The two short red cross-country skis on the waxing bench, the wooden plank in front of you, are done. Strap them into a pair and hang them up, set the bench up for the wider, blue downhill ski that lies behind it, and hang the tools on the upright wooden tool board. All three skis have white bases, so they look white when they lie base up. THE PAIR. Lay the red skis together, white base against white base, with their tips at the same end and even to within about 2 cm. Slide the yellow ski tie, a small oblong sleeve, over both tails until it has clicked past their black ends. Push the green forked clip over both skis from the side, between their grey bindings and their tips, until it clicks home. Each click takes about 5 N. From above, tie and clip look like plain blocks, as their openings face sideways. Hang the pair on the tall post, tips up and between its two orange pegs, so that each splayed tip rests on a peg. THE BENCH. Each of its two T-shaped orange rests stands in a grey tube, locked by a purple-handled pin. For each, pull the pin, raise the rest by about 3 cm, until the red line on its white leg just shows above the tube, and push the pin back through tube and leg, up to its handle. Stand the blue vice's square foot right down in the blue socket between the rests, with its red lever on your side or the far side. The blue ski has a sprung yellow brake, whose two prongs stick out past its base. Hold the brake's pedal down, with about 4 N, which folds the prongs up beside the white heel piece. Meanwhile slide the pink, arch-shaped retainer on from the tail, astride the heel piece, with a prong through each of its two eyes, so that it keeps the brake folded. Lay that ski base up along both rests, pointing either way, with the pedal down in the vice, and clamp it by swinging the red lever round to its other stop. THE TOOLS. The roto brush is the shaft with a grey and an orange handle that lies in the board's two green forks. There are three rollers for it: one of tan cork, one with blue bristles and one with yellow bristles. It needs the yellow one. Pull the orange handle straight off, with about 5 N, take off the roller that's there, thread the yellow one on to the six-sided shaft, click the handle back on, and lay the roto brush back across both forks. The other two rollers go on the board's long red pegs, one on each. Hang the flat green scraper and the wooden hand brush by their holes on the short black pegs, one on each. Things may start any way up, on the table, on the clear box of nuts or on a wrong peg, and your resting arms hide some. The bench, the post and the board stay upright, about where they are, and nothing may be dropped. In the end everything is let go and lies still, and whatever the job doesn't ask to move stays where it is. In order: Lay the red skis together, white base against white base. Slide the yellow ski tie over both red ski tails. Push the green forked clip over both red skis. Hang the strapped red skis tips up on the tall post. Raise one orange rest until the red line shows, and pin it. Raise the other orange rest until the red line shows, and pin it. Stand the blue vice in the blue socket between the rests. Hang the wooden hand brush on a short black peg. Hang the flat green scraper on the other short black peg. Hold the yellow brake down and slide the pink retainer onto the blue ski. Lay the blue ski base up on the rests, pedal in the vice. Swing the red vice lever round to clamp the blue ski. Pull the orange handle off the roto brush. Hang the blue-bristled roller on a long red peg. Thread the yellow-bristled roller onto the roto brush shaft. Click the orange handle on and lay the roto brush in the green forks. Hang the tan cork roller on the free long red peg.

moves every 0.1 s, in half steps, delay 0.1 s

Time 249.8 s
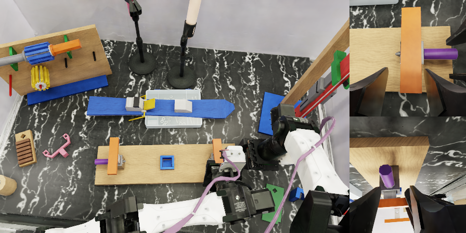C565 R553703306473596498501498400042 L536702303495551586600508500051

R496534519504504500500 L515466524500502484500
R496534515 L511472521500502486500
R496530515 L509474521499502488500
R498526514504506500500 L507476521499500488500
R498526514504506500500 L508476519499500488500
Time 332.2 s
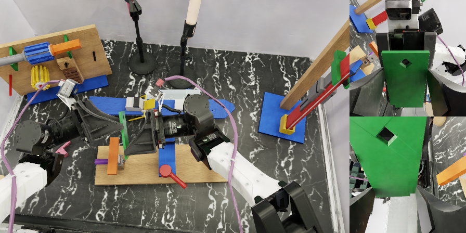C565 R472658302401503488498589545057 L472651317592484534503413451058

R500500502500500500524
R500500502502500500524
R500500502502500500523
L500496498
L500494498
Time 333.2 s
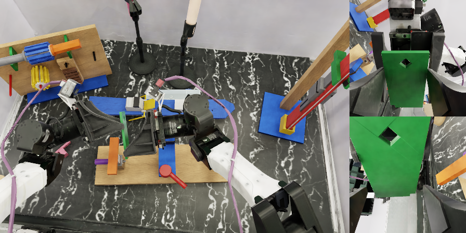C565 R472659302401504488498589545080 L472652318593485535503411454058

R512498503 L500496498
R525496503 L497502506504494504490
R537496504 L492508515505490507490
R555496506 L485518528506480515490
R566496500 L481526541505472522490
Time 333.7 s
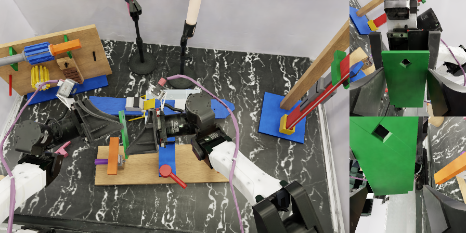C565 R474659304401504489498589546080 L472651318592484536505414449058

R568494494 L474536555503462528490
R561488487 L471540564504458532490
R540488483502494500500 L468548570504454536490
R524490479500494500500 L464552571502454536490
R514494480500494500500 L462554571502452538490
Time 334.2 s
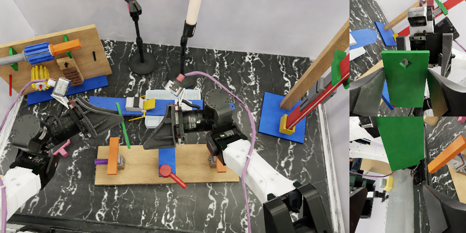C565 R484659307400504491499589546080 L468654326584493553528420446058

R510494481 L460552569504452538490
R510494483 L461548565506454538490
R508494483 L465542562506456538490
R509494487 L465540562508456537490
R505496491 L463538563508454535490
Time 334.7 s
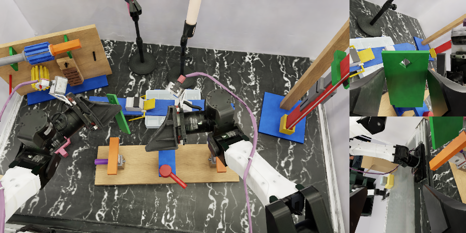C565 R485658305401504490499589545080 L462661337567506574557432454058

R504498496 L461542565508454535490
R500502500 L462548567506454536490
L460548569506454538490
L460540567508454537490
L460532567512454535490
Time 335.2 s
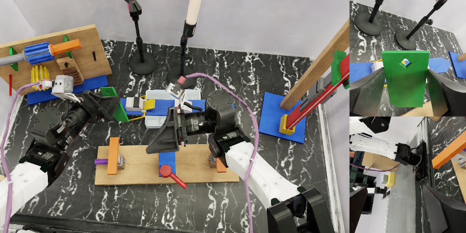C565 R486658304401504488498589546080 L457668347543513589580449469058

L460524567514454535490
L460520567516454534490
L459518565518454534490
L459516565518454534490
L457514563518452532490
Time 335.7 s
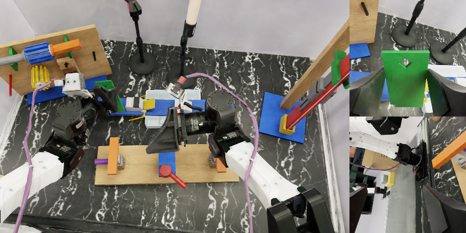C565 R486658304401504488498589546080 L452676357516515598595470489058

L459512563518452532490
L459510561520454532490
L459512559518454532490
L458514555518456532490
L466506538513466523490
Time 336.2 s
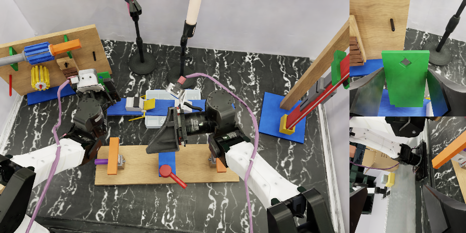C565 R486658304401504488498589546080 L446681368488507599599491512058

L474502533512476517490
L477498531509484511490
L484500534509488507490
L486512534503490508490
L487518524501494506490
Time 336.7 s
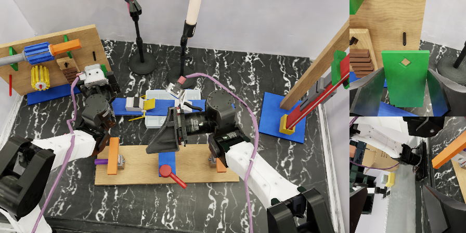C565 R486658304401504488498589546080 L442680374475498597597499525058

L489516523498496504490
L487516524
L485516528
L483522528
L487526524
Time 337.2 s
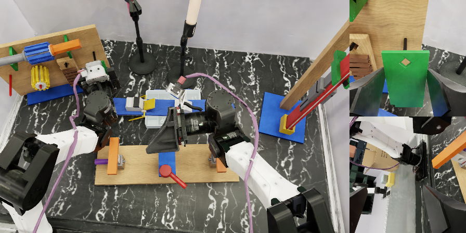C565 R486658304401504488498589546080 L441679377472496596596499528058

L490526519495502505490
L496524515496502504490
L497522512496504502490
L497522512
L497520512
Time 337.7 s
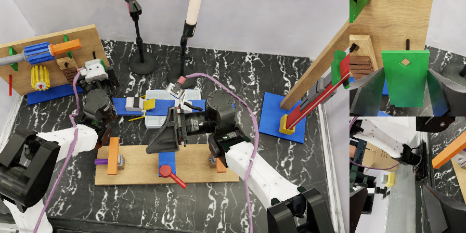C565 R486658304401504488498589546080 L440680378471496596596500529058

L497518510
L499512506
L502504504
hold
hold
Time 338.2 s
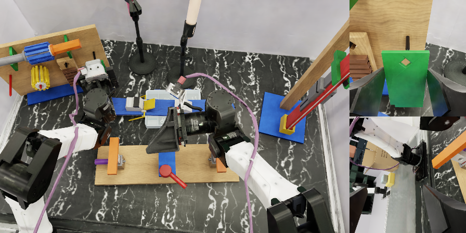C565 R486658304401504488498589546080 L440683380473498596596501527058

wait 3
L497504506500498502490
L493504513
L493506513
L492506515
L492502515498498504490
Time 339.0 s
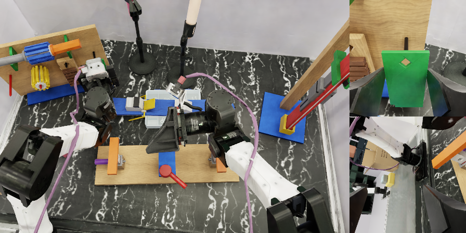C565 R486658304401504488498589546080 L439684381472498596596501528058

L496500515
L496502515
L494508515
L493510511
L495510507
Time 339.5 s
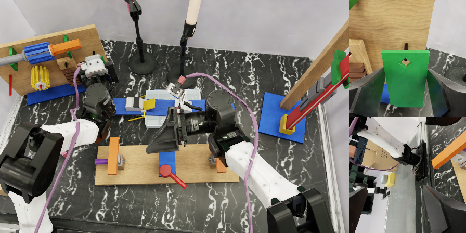C565 R486658304401504488498589546080 L439683385472496596596500528058

L498510502496500504490
L500508500
L500508500496500504490
L500506500
L500506500
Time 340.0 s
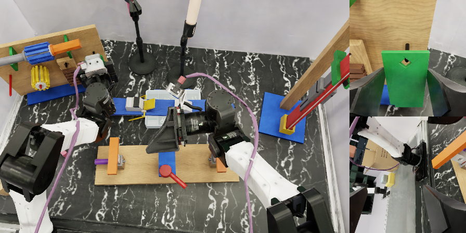C565 R486658304401504488498589546080 L438683385472496596596501529058

L500504500
L500504500
hold
hold
hold
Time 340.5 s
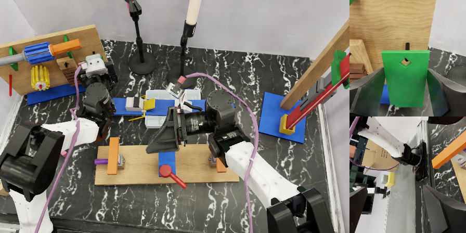C565 R486658304401504488498589546080 L438684385472497596596502529058

hold
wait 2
L501502506500502500490
L499504510500504498490
L499504510
L495506513
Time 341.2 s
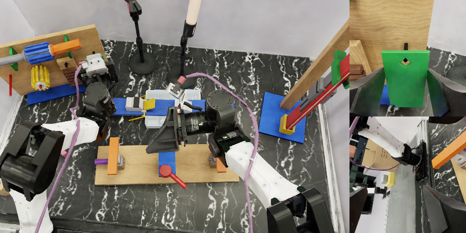C565 R486658304401504488498589546080 L438684386473497596596503527058

L496506515
L496504517
L496506517
L494504517
L494504519
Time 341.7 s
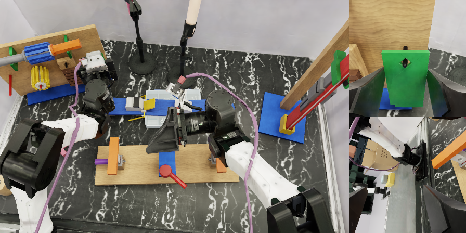C565 R486658304401504488498589546080 L438685389473497596596503527058

L492504519
L494504519
L494504517
L495504511
L497504506
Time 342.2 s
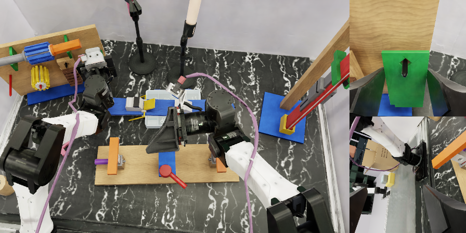C565 R486658304401504488498589546080 L436685392473498596596503527058

hold
hold
hold
hold
L498500500500500498524
L500500500500500498524
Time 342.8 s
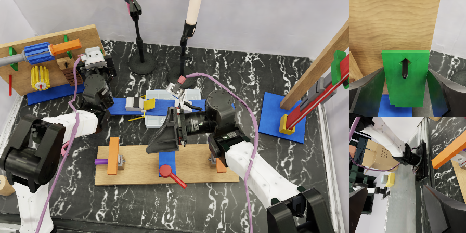C565 R486658304401504488498589546080 L436686393473498596596503527058

L500500500500500498523
hold
hold
hold
hold
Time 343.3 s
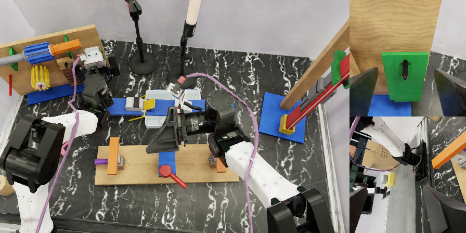C565 R486658304401504488498589546080 L436686393473498596596502527081

hold
hold
L503500490
L504500481
L509498459
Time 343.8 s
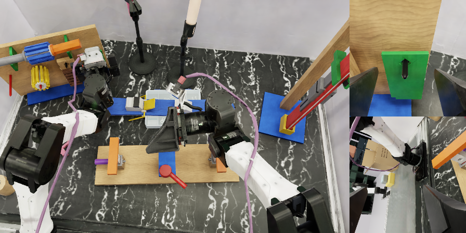C565 R486658304401504488498589546080 L436686393473498596596502527081

L511498436498498500500
L504488411493494495500
L504458399495490489500
L497440404496486484500
L483450403490482485500
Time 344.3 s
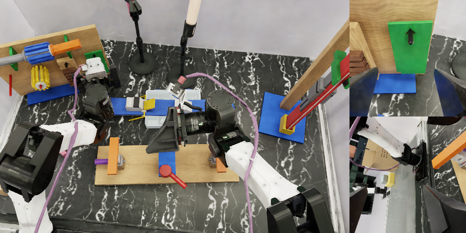C565 R486658304401504488498589546080 L437689382473505596596504527081

L472484399480480486500
L465518391471478489500
L465536387467478490500
L464540385467476492500
L462544384469476492500
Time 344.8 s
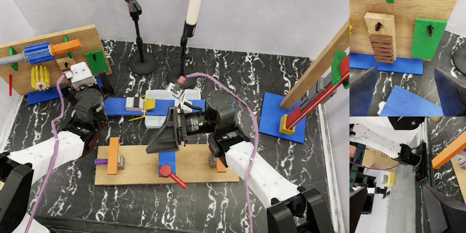C565 R486658304401504488498589546080 L433682366465516592593497536081

L469540411475482497500
L467544411475482497500
L467546407476480499500
L463552392471478497500
L469536409480482500500
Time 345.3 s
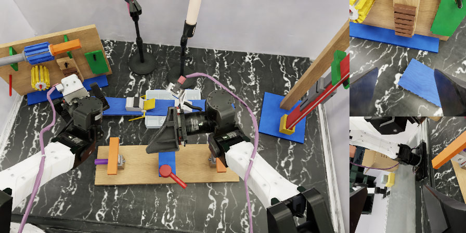C565 R486658304401504488498589546080 L429686352458530586589497545081

L465536409480480500461
L463544404478478501461
L461554390474478501472
L465544407480482502500
L465542405480480502500
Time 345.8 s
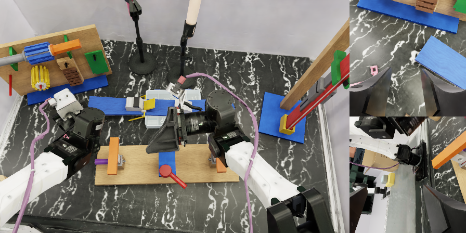C565 R486658304401504488498589546080 L426691339453542578585497553042

L464544401480480502500
L463550390478478503500
L463540408483482506500
L463542406482480504500
L465542407482480502500
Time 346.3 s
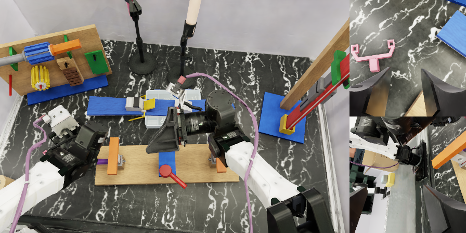C565 R486658304401504488498589546080 L424697325449552569580498560042

L467546403482480502500
L470540413484484502500
L467542427486486502500
L467542441488488501500
L468540451490490501500
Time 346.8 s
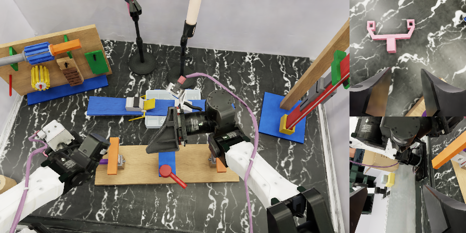C565 R486658304401504488498589546080 L422702314446559560574499568042

L471536459490492501500
L474526469492496503500
L473522477495496505500
L472520485495498507500
L471520491497500508500
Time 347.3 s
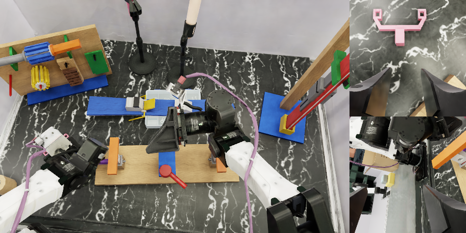C565 R486658304401504488498589546080 L420707311446563556571499570042

L471520493497500508500
L473518493495502511500
L479514490495502511500
L482512488495502511500
L482514484495502511500
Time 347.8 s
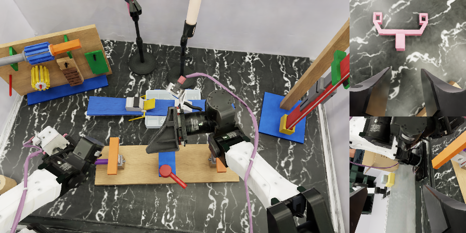C565 R486658304401504488498589546080 L418708313446562556570497571042

L482514482493502511500
L482514482493502511500
L482510484493502511500
L487504489497500508500
L491500495
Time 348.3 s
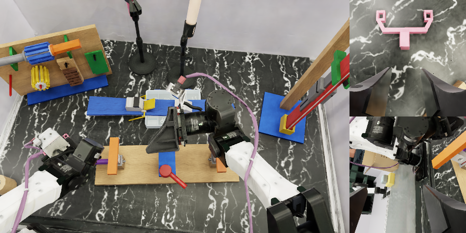C565 R486658304401504488498589546080 L417710311445563555571501570042

L492496499
L494496501
L496498498
hold
hold
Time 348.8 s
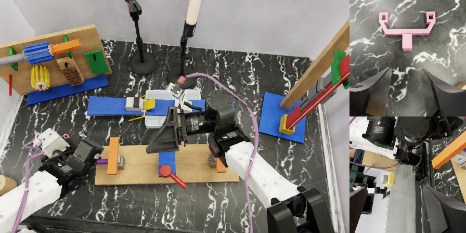C565 R486658304401504488498589546080 L416710311444561555571502570042

hold
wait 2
L495506505
L489512511
L480520522
L478526533502500498500
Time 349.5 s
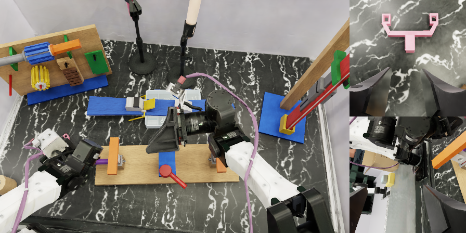C565 R486658304401504488498589546080 L415710311442561554570503571042

L488522534
L496518535503504494500
L504514536505506491500
L502516532505506491500
L503518528503506492500
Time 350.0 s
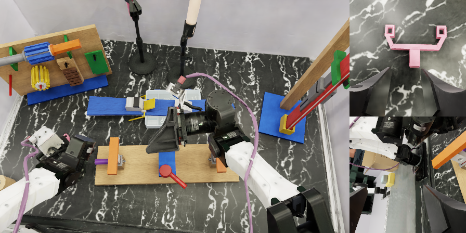C565 R486658304401504488498589546080 L409714314440560553568505573042

L505516526503506492500
L507514527503506492500
L505514528503506492500
L505514526503506492500
L509510521503506492500
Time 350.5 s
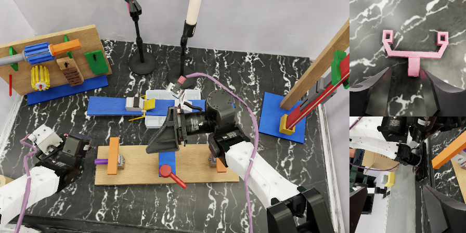C565 R486658304401504488498589546080 L407717316440560553568505573042

L512506519503506492500
L514504516503506492500
L514504514503506492500
L514504513503506492500
L514504513501506492500
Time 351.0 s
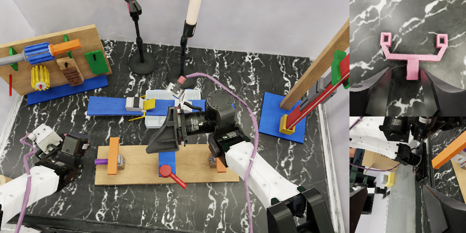C565 R486658304401504488498589546080 L407717317440560553569504572042

L511504511501504494500
L507502509
L505500505
L503498506
L500496504
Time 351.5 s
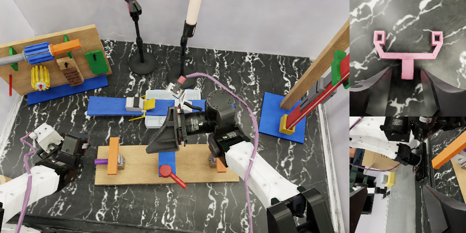C565 R486658304401504488498589546080 L408718318443562555571502571042

L500496502
hold
hold
L500498502500500500460
L500498502502500500460
L500498502502500500472
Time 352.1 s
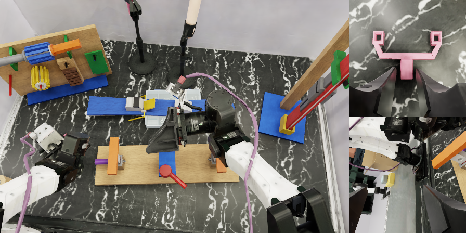C565 R486658304401504488498589546080 L408718318443562555571502571022

L500498500500500500485
L500498500500500500485
L500498500500500500485
L500478500
L500458500
L504438504497498494490
L509426511496494486490
L516436512489490475490
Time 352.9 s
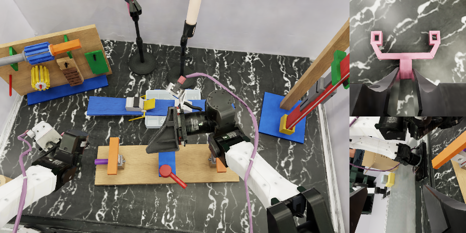C565 R486658304401504488498589546080 L409713319444562555571501571015

L519458504478486464490
L524480495471486457490
L529494489466486454490
L534506484464486450490
L536508484464484448490
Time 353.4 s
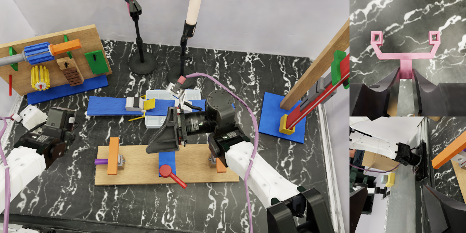C565 R486658304401504488498589546080 L411703324454576546564493577015

L539506487466484448490
L541502489468484447490
L543502491470484447490
L545500491469484445490
L545498493469484445490
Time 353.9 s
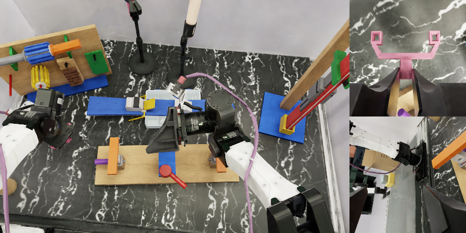C565 R486658304401504488498589546080 L416703325475593528553489584015

L547494492469484445490
L548492494469484445490
L550490494469482445490
L548488494467482443490
L550488494467482443490
